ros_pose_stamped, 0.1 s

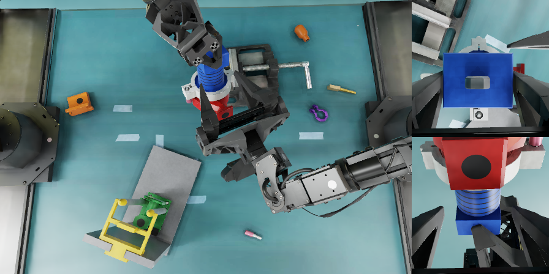R 54 -18 227, 91 40 -9, -39 91 12, 61. L 105 4 249, -11 -49 -86, -84 -41 34, 58. Camera -142 2 673, 23 2 -97, -1 -100 -2
right_pose: {position: {x: 0.0536, y: -0.0177, z: 0.2273}, orientation: {x: -0.109, y: 0.730, z: 0.180, w: 0.650}}
right_gripper: {position: 0.0614}
left_pose: {position: {x: 0.1048, y: 0.0035, z: 0.2493}, orientation: {x: 0.837, y: -0.482, z: 0.075, w: 0.249}}
left_gripper: {position: 0.0580}

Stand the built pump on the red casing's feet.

right_pose: {position: {x: 0.0527, y: -0.0199, z: 0.2281}, orientation: {x: -0.113, y: 0.730, z: 0.181, w: 0.649}}
right_gripper: {position: 0.0621}
left_gripper: {position: 0.0456}
